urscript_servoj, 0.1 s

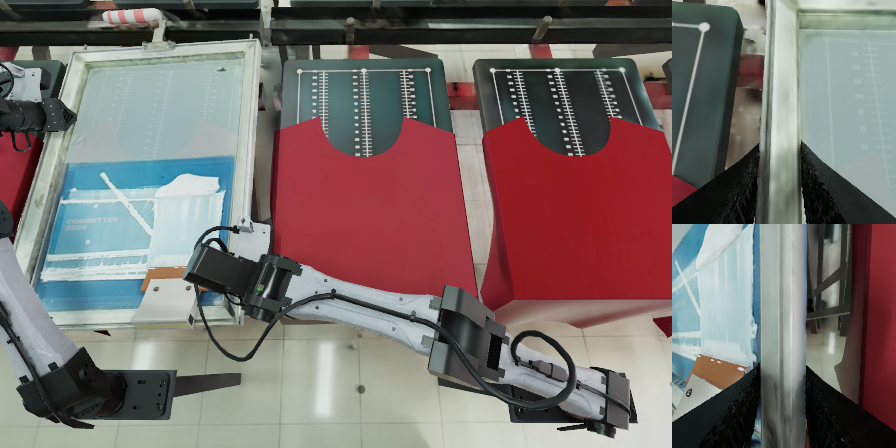R joints 73 155 141 -43 14 74, 224 200 27, 38 42 -82, 1 -89 -45, 41. L joints 26 149 126 -34 15 19, 579 634 17, 58 -2 -81, 3 -100 4, 35. Camera 49 2 714, 36 1 -93, 1 -100 -1
servoj([1.2721, 2.7064, 2.4525, -0.7489, 0.2446, 1.2866]) # right
rq_move(145) # right
servoj([0.4533, 2.5994, 2.2019, -0.6015, 0.2701, 0.3247]) # left
rq_move(160) # left

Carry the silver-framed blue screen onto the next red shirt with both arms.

servoj([1.2752, 2.6856, 2.5005, -0.7796, 0.2677, 1.2747]) # right
rq_move(255) # right
servoj([0.4549, 2.5837, 2.3583, -0.7359, 0.2721, 0.3364]) # left
rq_move(255) # left
